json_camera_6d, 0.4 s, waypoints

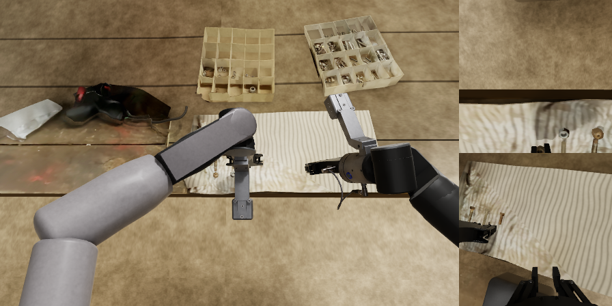R 196 30 820, -26 5 96, 96 -13 26, 20. L 42 32 920, 10 25 96, -99 3 10, 10. Camera 858, -2 -46 -89
{"right": {"position": [0.196, 0.030, 0.820], "rotation": [-0.136, -0.991, 0.010, 0.956, -0.128, 0.265], "gripper": 0.020}, "left": {"position": [0.042, 0.032, 0.920], "rotation": [0.007, 0.967, -0.256, -0.995, 0.033, 0.099], "gripper": 0.010}}

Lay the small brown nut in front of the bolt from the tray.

{"right": {"position": [0.197, 0.030, 0.820], "rotation": [-0.136, -0.991, 0.010, 0.956, -0.129, 0.264], "gripper": 0.020}, "left": {"position": [0.050, 0.032, 0.921], "rotation": [0.009, 0.968, -0.252, -0.994, 0.036, 0.103], "gripper": 0.003}}
